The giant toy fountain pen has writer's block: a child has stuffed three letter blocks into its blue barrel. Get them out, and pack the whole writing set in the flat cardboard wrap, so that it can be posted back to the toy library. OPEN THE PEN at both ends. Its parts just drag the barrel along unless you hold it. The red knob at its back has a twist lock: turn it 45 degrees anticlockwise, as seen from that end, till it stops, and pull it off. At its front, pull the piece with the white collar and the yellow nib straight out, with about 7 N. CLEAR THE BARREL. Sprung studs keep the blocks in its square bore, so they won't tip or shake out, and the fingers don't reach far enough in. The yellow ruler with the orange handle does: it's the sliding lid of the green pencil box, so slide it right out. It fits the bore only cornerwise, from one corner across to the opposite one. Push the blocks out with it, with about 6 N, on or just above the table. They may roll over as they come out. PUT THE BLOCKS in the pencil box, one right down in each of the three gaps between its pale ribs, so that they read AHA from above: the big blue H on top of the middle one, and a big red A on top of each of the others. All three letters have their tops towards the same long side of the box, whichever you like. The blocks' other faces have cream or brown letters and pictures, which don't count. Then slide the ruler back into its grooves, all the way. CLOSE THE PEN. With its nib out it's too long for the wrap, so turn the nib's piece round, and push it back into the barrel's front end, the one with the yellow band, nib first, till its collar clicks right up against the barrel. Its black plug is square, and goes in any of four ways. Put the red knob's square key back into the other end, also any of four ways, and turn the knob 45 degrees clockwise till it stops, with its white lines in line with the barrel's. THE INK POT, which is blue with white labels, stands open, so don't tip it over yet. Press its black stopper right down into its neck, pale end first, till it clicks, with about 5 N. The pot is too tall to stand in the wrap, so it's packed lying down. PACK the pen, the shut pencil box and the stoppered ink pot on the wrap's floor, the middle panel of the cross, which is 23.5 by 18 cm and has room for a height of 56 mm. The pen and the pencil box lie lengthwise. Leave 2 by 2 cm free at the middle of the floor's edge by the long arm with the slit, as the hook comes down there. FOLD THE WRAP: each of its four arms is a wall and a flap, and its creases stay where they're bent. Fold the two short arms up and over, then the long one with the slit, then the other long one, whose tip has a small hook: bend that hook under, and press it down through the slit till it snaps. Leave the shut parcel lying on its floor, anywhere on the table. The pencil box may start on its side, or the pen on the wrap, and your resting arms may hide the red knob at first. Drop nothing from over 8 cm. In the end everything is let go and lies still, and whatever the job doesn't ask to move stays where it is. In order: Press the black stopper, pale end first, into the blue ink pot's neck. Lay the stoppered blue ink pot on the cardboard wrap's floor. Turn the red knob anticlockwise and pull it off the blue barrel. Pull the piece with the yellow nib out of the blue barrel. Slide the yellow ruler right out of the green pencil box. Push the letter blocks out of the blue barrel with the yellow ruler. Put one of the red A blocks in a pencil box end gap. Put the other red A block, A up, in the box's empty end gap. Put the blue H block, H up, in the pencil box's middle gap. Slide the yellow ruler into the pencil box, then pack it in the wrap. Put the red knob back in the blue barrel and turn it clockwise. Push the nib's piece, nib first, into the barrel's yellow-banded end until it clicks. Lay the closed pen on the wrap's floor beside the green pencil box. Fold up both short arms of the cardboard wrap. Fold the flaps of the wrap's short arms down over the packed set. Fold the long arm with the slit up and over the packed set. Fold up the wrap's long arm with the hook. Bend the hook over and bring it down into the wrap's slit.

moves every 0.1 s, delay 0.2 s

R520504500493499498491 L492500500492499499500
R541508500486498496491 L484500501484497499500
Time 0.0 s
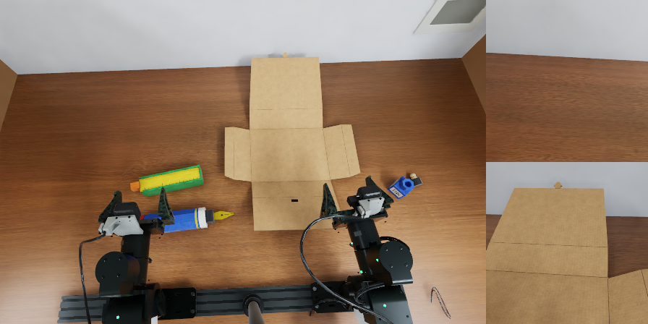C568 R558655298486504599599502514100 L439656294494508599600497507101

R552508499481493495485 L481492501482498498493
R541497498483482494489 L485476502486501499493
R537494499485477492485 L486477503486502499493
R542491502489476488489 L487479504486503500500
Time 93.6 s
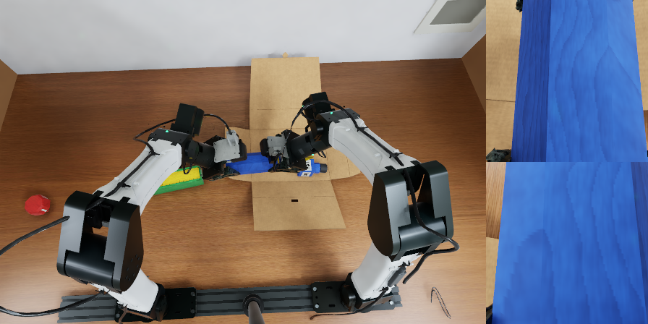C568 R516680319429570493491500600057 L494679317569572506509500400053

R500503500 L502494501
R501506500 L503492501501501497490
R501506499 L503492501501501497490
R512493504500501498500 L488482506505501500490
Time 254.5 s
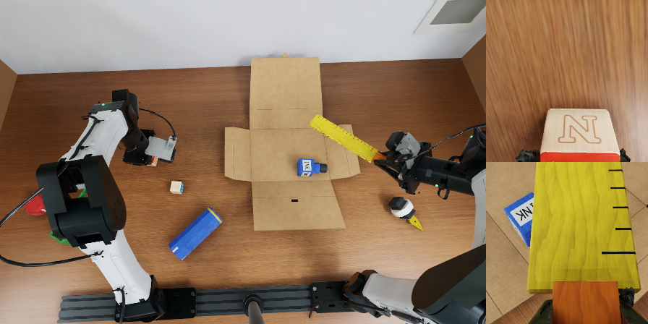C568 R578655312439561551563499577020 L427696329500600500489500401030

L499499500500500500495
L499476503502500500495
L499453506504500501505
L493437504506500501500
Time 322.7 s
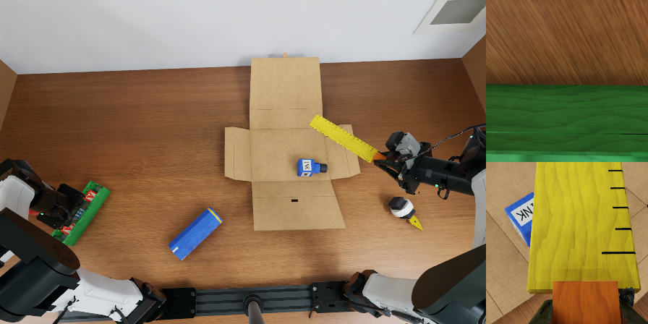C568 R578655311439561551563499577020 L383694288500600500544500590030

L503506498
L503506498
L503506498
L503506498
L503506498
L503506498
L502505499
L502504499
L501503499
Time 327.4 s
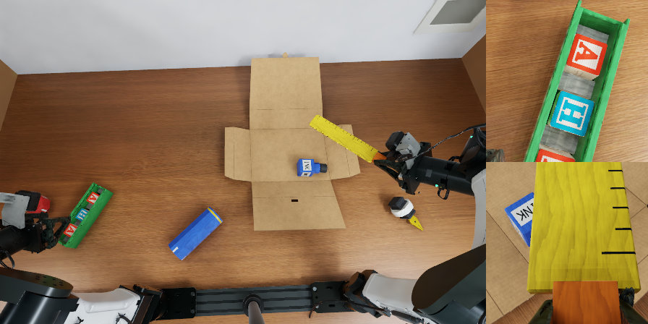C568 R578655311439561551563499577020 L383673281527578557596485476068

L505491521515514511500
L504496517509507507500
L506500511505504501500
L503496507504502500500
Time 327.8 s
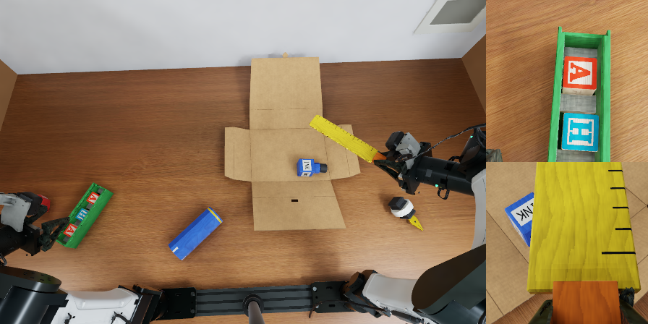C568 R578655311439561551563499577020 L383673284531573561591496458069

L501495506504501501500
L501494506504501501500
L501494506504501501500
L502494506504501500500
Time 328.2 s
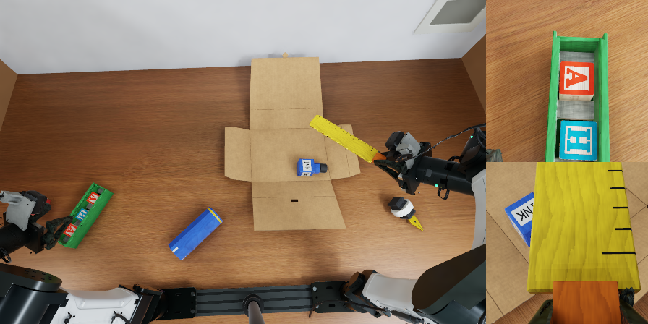C568 R578655311439561551563499577020 L383673284531573561591496458069

L502494506504501500500
L502494506504501501500
L501494506504501501500
L502494506504501500500
L502494506504501500500
L501494506504501500500
L501494506504501501500
L501494506504501501500
L501493506504501501500
L502494506504501501500
L504508506504502500500
L507523506504503500500
L509523505504503499500
L512525508503503499500
L511522512504502500500
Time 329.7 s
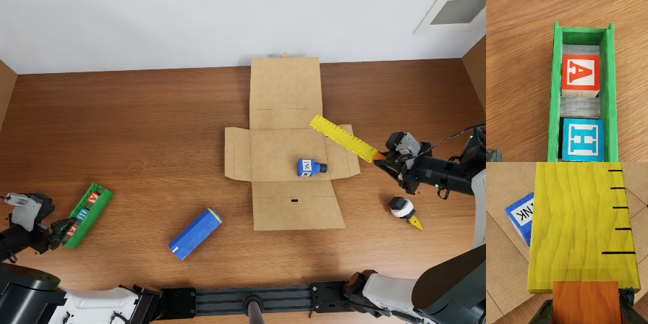C568 R578655311439561551563499577020 L384681284532573560590496457069

L511519513503502499500
L512515514503501497500
L509510516503500498500
L509505515503499498500
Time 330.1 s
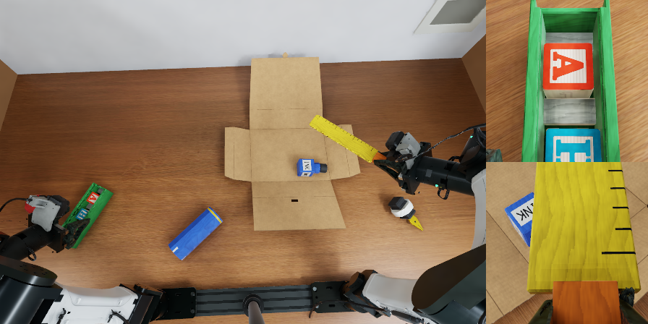C568 R578655311439561551563499577020 L387689286532573560589499454069

L508503514503499497500
L507502513503498497500
L506501512503499497500
L507500511503499497500
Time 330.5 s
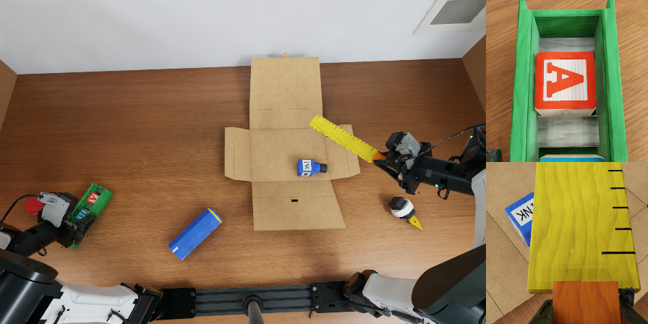C568 R578655311439561551563499577020 L388693289531574560589500454069

L506500511503499497500
L506500512503499497500
L506499510503499497500
L504497507503499497500
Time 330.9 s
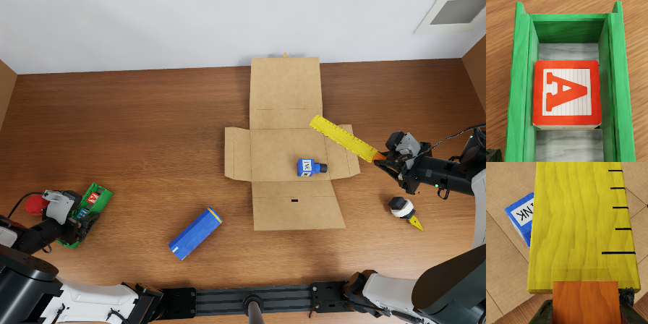C568 R578655311439561551563499577020 L389695291531574560589499454069

L502495505503499498500
L501494505504499498500
L501494505504499498500
L501494505504499498500
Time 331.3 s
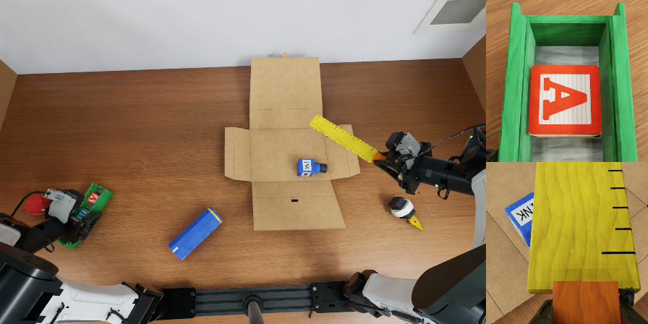C568 R578655311439561551563499577020 L390695291532574560589498455069

L502494505504499498500
L502494505503499498500
L501495504503500499500
L500495504
L500495504
L500495504
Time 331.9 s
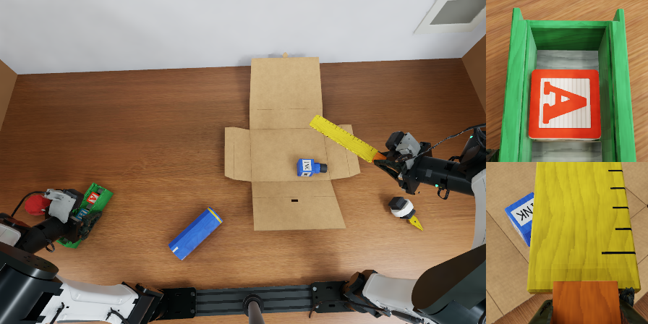C568 R578655311439561551563499577020 L390695292532573561589498455069

L500495504
L500495504
L500496503
L500497503
L499497502
L499498502
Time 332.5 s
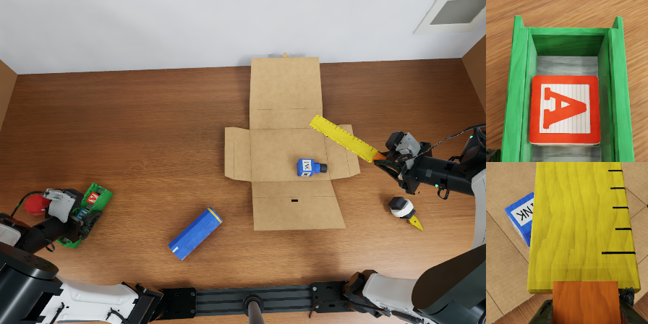C568 R578655311439561551563499577020 L390695292533571562589498455069

L499498501
L499498501
L499498501
L499498501
L499498501
L499498501
L499498501
L499498501
L499498501
L499498501500500500492
L499498501500500500492
L499498501500500501484
L498498502500500501484
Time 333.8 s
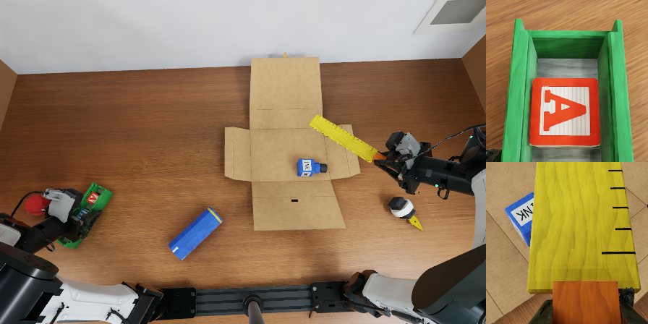C568 R578655311439561551563499577020 L390695292533571562589498455062

L499499501500500501484
L499499501500500501484
L499499501500500501484
L499499501500500500492
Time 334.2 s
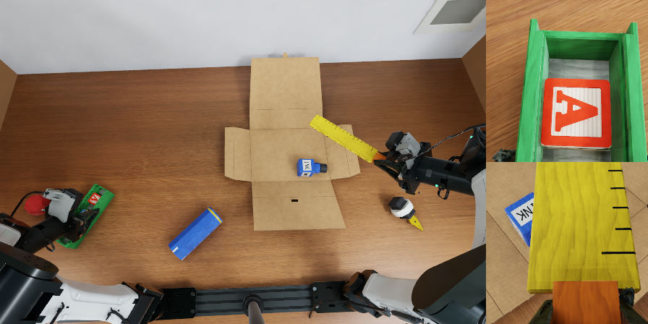C568 R578655311439561551563499577020 L390694292533571562589498455047

L499499501500500500492
L499499501500500501492
L499499501
hold
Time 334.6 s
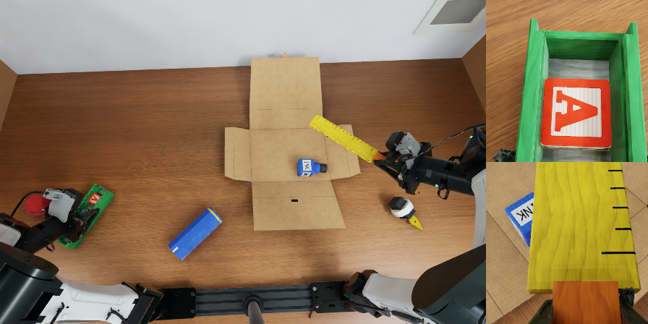C568 R578655311439561551563499577020 L390694292533571562589498455047

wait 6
R483503506500492500500 L501481502
R465506512500484500500 L504462502
R450510514499478501500 L520459511502508502490
R446509515499475500500 L532463521505517505490
R447507516501475500500 L553480522503523501490
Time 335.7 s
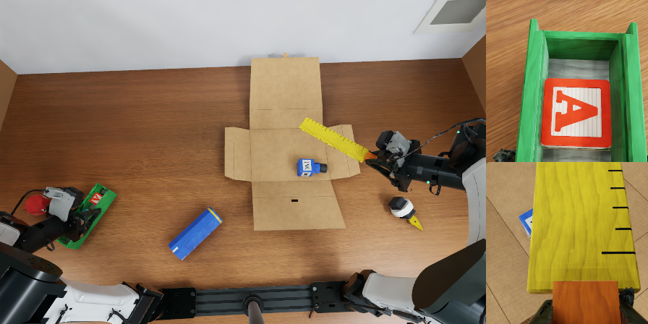C568 R569658313432562540553502585020 L394688293535571561588496453047

R447506516502475500500 L564490518502525499490
R452507514501476500500 L560487522504525501490
R456507512501476500500 L558484524505525501490
R467507510502482500500 L558488524503524499490
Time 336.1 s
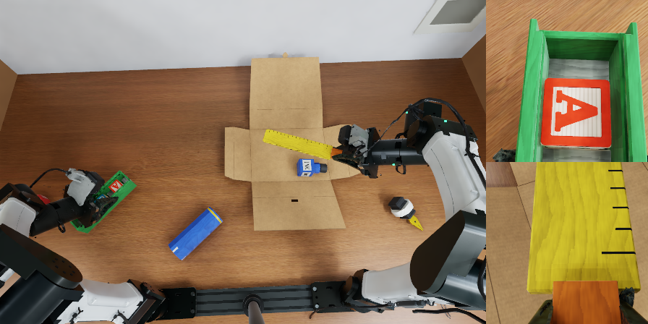C568 R550661317423561519527504596020 L413684301550571549572496431047

R476507509504486500500 L558491524501523498490
R482509505502492500500 L558489526502523498490
R483513502500496501500 L558490526501523497490
R485515501 L558491525500523496490
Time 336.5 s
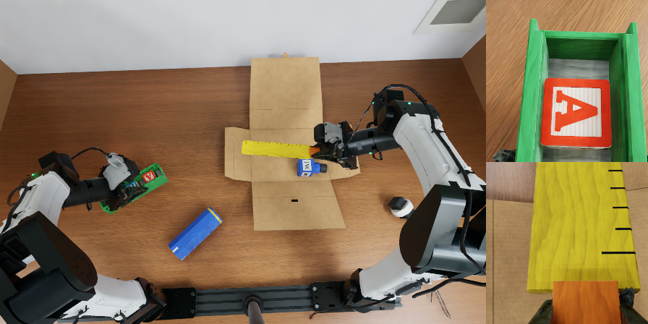C568 R541664319421561506511505599020 L434681308562571533549498413047

R487518498497500501500 L559492525501523497490
R488519496495500501500 L559491525501523497490
R488519495495500501500 L559491525501523497490
R493511498497501501500 L555492524501522497490
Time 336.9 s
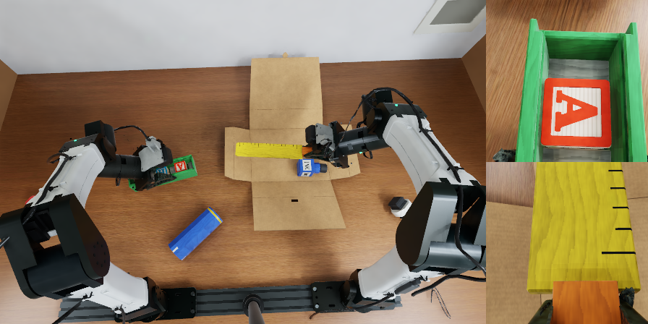C568 R538667320421561506509501600020 L455679316569571514522497402047

R497502500499501501500 L551493523501521497490
L542494520501518497490
L534496518502515497490
L518497512503509497490
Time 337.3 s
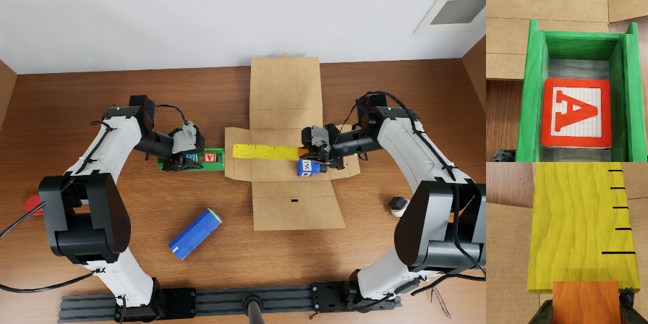C568 R536668321421561507509501600020 L474676322571570495498495400047

L506497509504504498490
L499498505502502498490
L498498505
L498498505
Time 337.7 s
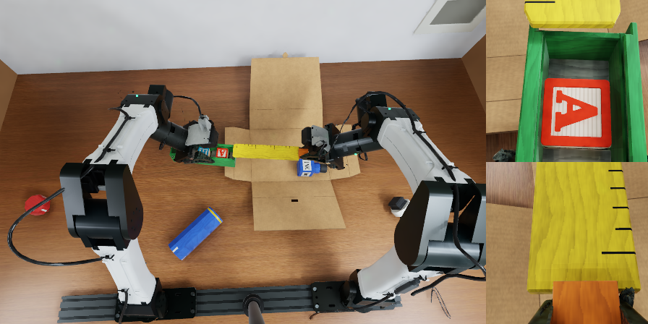C568 R536668321421561507509501600020 L478676324571570492491497400047

L499499504
L498500504
L498500504
L498500504
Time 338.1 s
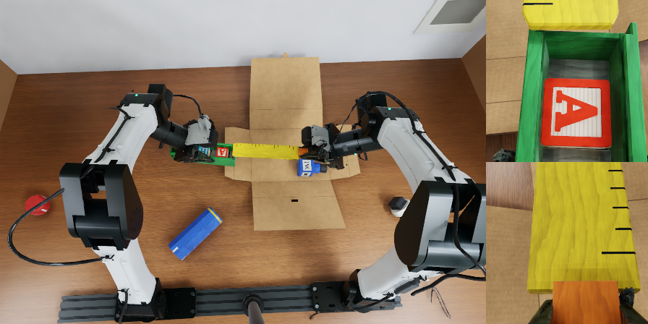C568 R536668321421561507510501600020 L478676325571570492490498400047

L498500504
L498500504
L499500503
hold
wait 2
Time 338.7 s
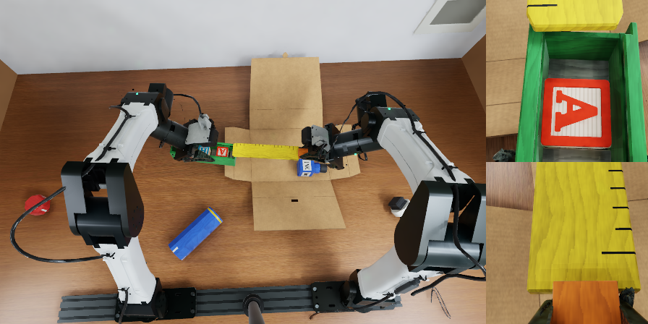C568 R536668321421561507510502600020 L479676325571569491489498401047

hold
hold
hold
hold
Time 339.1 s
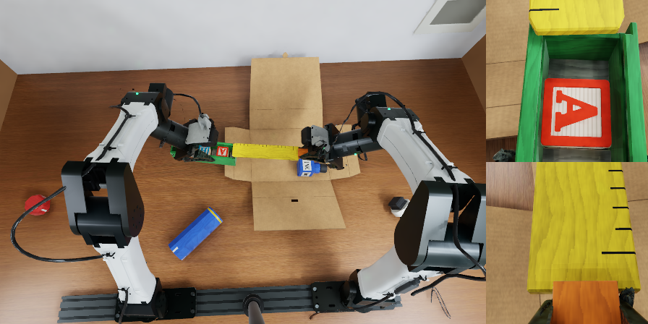C568 R536668321421561507510502600020 L479675325572569491489499401047

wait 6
R501500497500501499500
R501499495500502498500
R502498493499503498500
R503496492500504497500
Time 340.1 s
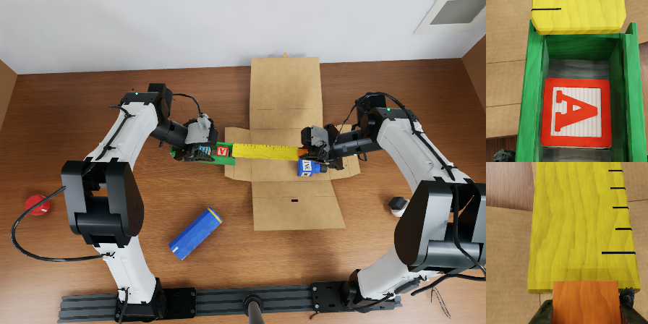C568 R536669320420560507510502599020 L478676325572569491489498401047

R503497496501503497500
R503499498500502497500
R503500500500502497500
R503501500500501497500
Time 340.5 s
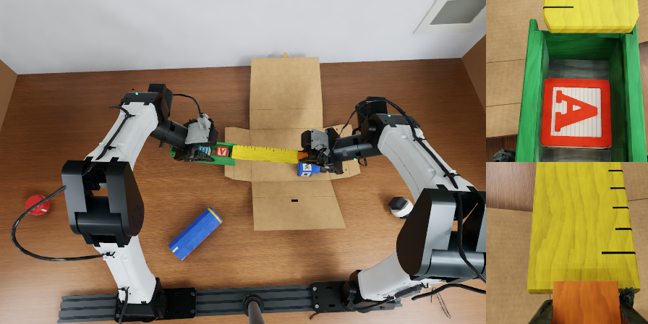C568 R536669318421560508512503599020 L478676325572569491489498401047

R503500499500501497500
R503499500501501497500
R503499500501501497500
R503499500501500497500
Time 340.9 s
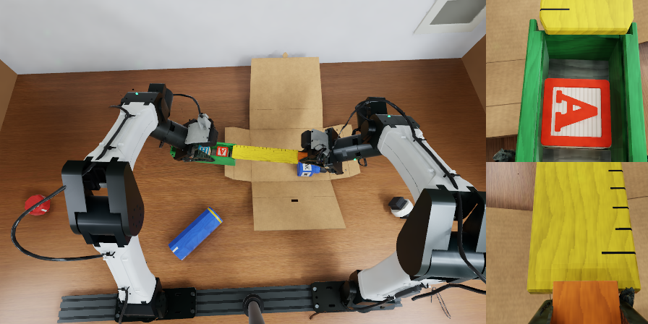C568 R536669318421561508513503599020 L478676325572569491489498401047

R503498500
R503498500501500497500
R503498500501500497500
R503498500501500497500
R503498500501500497500
R503498500501500497500
R503498501502500497500
R503498501502500497500
R501498501
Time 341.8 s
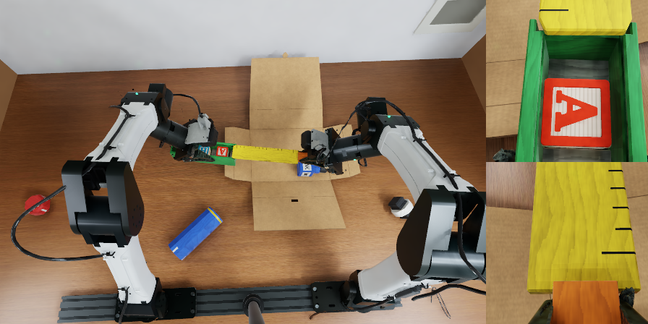C568 R536669318422562509513503599020 L478676325572569491489498401047

R500497501
R500497501
R500497501
R499496501
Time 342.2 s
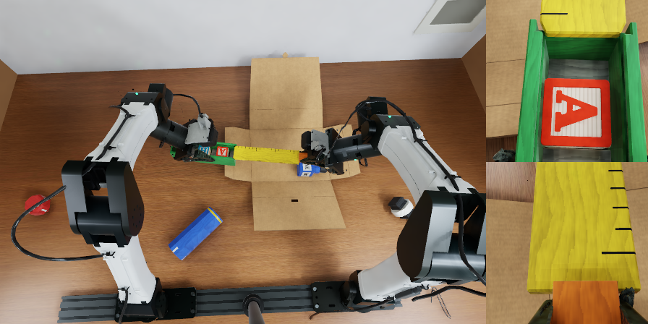C568 R537670318423563509513502599020 L478676325572569491489498401047

R500497501
R500496501
R498499500
R496502499501501500500
R494502498 L501499500
R494502498 L502499500
R493501498 L503498499500500499490
R493502498498500501500 L504498499
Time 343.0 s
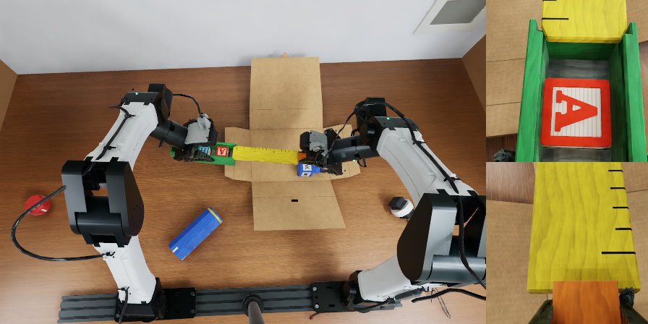C568 R535670318423563510513501599020 L478676325572569491489498401047

R492502498 L504498499
R491501499 L504498499
R490501499 L503498499
R490501498 L502498499
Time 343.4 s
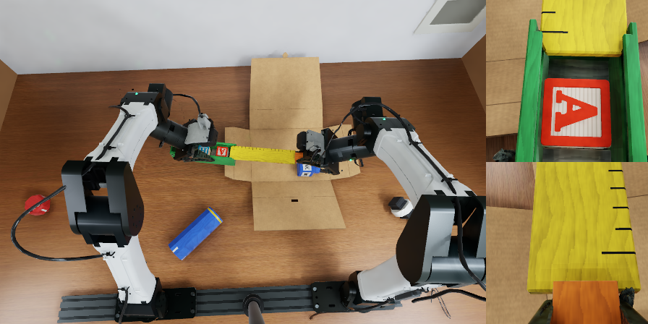C568 R533670318423563510513501599020 L478676325572569491489498401047

R492501498 L502498499
R493501498 L503498499
R492501498 L503498499
R493501498 L502498499
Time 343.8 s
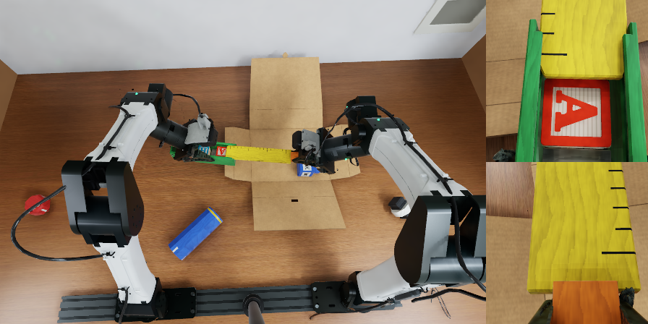C568 R531670319423563509513501599020 L478676325572569491489498401047

R496500497 L502498499
R497500497 L503498499
R497501497 L503498499
R497501497 L503498499
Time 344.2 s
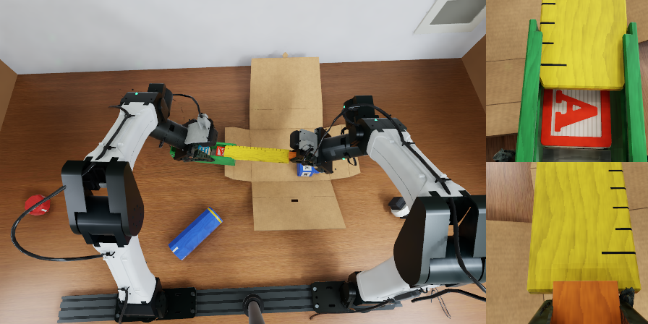C568 R530670319423564510513501599020 L478676325572569491489498401047

R497501497 L502498499
R497501497 L503498499
R497501497 L503498499
R498501498 L502498499
R498501498 L502498498
R498501498 L503498499
R498501498 L503498499
R498500498 L502498499
R492500499 L502498499
R486500499 L502498499
R480500500 L503498499
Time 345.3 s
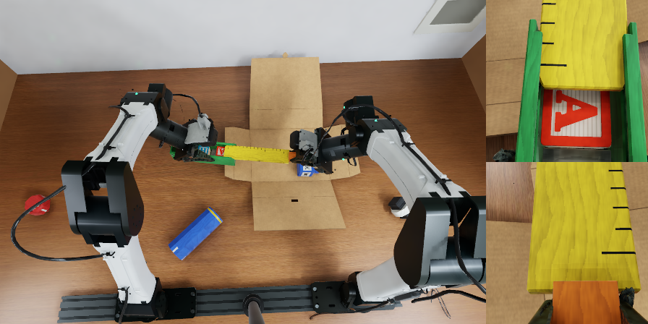C568 R530670319423563510513501599020 L478676325572569491490498401047

R478499500499500502500 L503498499
R471499500 L506498497
R466497500498499502500 L510497496
R461495499498499503500 L515496495499502497490
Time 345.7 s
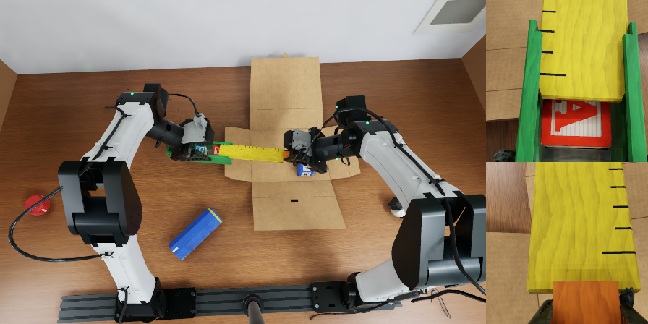C568 R526671320424564511514499599020 L475676327571570493492499400047

R456493498497499505500 L520495494498502496490
R451491497496498507500 L524494492497503495490
R447488495495497509500 L529492490496503494490
R442486495495496511500 L534491489496503492490
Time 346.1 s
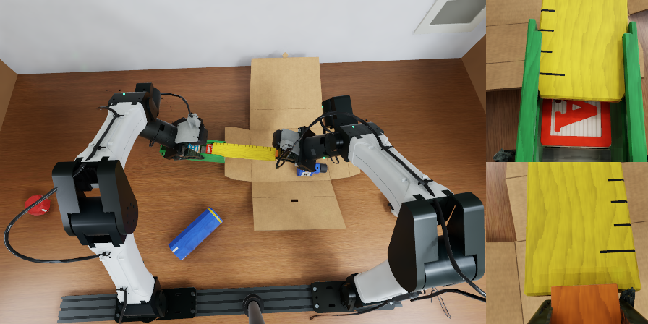C568 R521674323430569515517496598021 L469678328568573497493502400047

R439485495496494513500 L539489488495504490490
R438485494495493514500 L544486486494504487490
R437484494494493515500 L550484485493504486490
R437481493495493515500 L556482483493505483490
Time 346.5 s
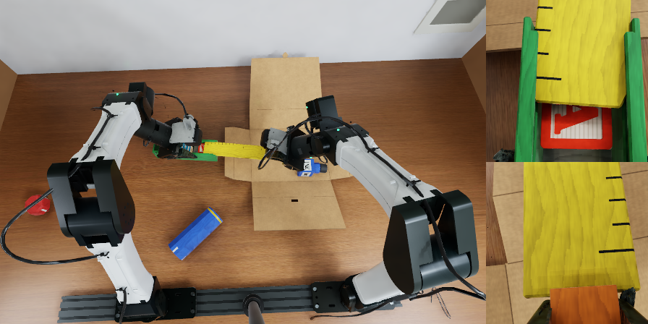C568 R514675324432571517519495598021 L464680330562579499494504400047

R436477494496492516500 L562479483493505480490
R441474494496492516500 L566477483492505478490
R445472493496492517500 L570475482492505476490
R447470494497491518500 L572474482492505475490
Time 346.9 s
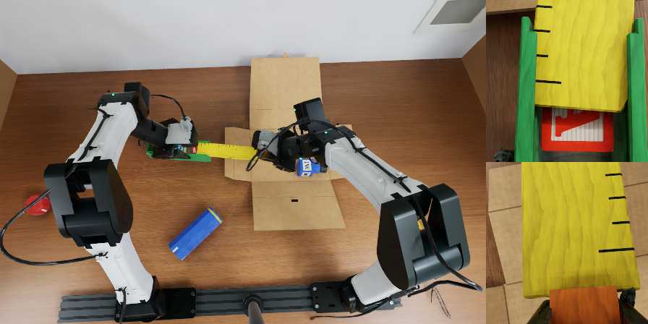C568 R510678324434573517520496598021 L460682330556583500494504400047

R448469494497491518500 L572474482492505475490
R448469494497491518500 L572474482492505475490
R448468494497491518500 L572474482492505475490
R448468494497491518500 L572474482492505475490
R448468494498491518500 L572474482492504475490
R448468494498491518500 L572474482492505475490
R448468494497491518500 L572474482491505475490
R448468494497491518500 L572474482491505475490
R448468494497491518500 L573474482492504475490
R448468494498490518500 L573474482491504474490
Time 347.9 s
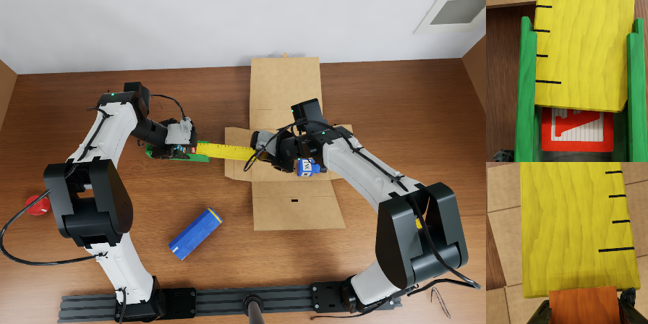C568 R510678324434574517521497598021 L459682330556583500493504400047

R500500500500500500500 L500500500500500500490
hold
R502500499 L501501500
R502499500
L502501500
R502498500 L502501500
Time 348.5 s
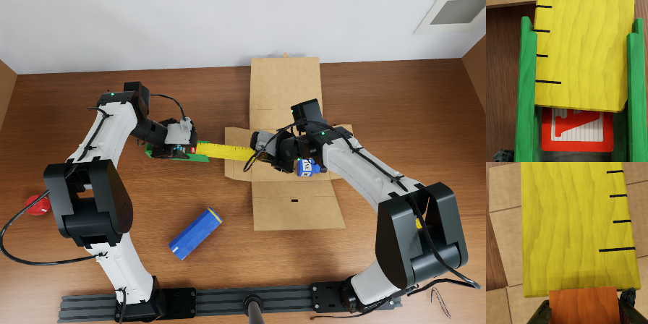C568 R510679323434574516521497598021 L459682330555583500492505400047

R501498500 L502501500
R501498501500500501525 L502501500
R502499501500500501525 L502501500
R501498500500500501514 L502501500
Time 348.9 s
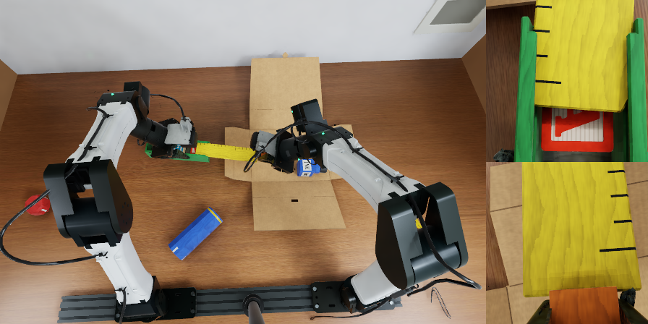C568 R510679323435574517521496598031 L459682330556583500492505400047

R501498500 L500503499
R501498500 L499504499
R501498500 L499505498
R510502498501498507500 L499504499
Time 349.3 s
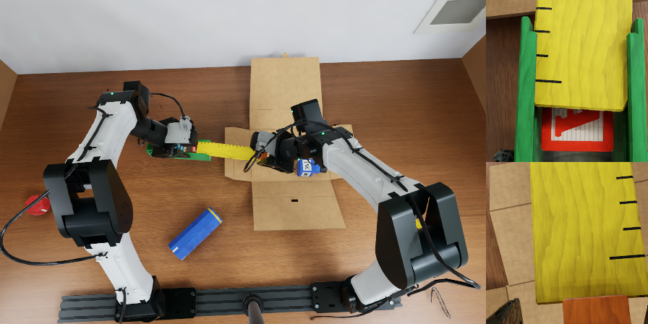C568 R510679323434574516520496598045 L460681330557582500492506400047

R519505495501497512500 L499504499
R521504495502494517500 L499504499
R518498498505492520500 L499505498
R513493499508490521500 L498506498
R512496497507489522500 L498505498
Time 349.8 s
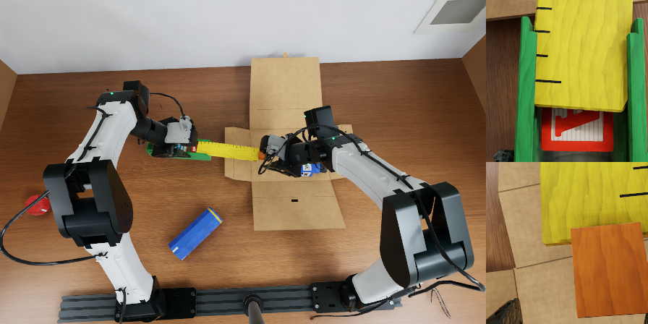C568 R516680322425564516519499598045 L460681330558582501492506400047

R507500498505491518500 L498505498
R502503499504493514500 L498505498
R495505498502495508500 L498505498
R492507499500496504500 L498505498
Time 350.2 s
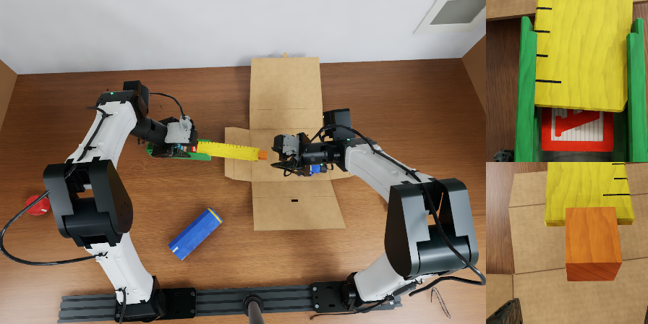C568 R518678322413548513512495599045 L460681330558582501492506400047

R492510500498498501500 L498505498
R491511502 L498505498
R490506507499499501500 L498505499
R490503511500500501500 L498504499
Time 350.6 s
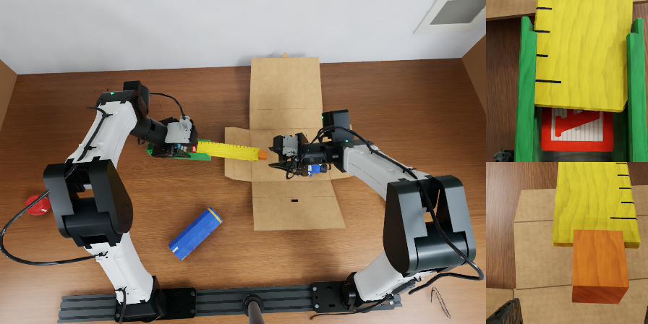C568 R516677322412545512510493599045 L460681330558582500493506400047

R493502511 L498504499
R496501509 L499503499
R498502509 L498503499
R499502509 L498503499
